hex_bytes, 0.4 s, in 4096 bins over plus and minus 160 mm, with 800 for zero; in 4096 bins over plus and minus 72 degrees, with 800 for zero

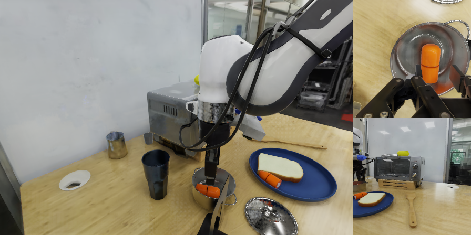R 90 339 364, 0 100 -8, -28 -8 -96, 45. Camera 415, -1 41 91, 100 2 0

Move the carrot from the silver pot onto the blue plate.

7FB80396E7FC7FB7FD7E4
